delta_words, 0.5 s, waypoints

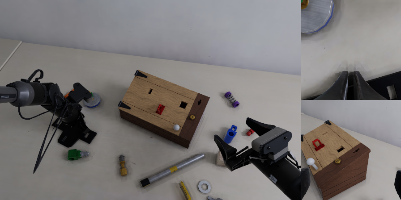R 218 525 291, -46 24 85, 88 0 47, 100. L -239 684 415, 17 97 19, 72 1 -70, 7. Camera 697, 0 80 60, 100 0 0

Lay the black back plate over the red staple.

R right 0 L left 20 up 3 near 23 tipaway 0 close 1
